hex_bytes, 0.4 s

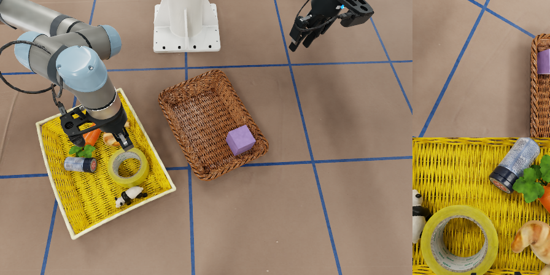R -216 690 315, 0 100 0, -54 0 84, 45. L 281 564 559, -21 97 -11, -84 -24 -49, 56. Camera 803, 2 90 43, 100 -3 0

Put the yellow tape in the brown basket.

8E07FD88B8008008007B78008008008008008005EE
